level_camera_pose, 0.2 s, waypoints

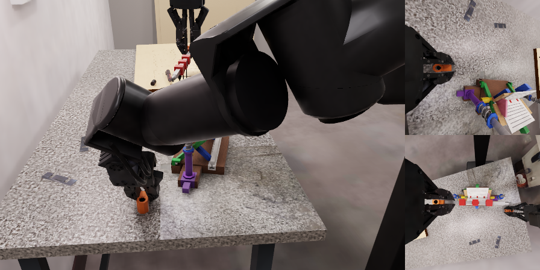R -35 231 870, 0 100 0, -99 0 15, 10. L -130 480 589, 1 86 50, 100 0 -2, 20. Camera 499, 0 48 88, 100 0 0
R491558468500600500401500515010 L468620397501586550600500498020

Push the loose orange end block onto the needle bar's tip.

R491558468500600500401500515000 L468618397501587550600500498000
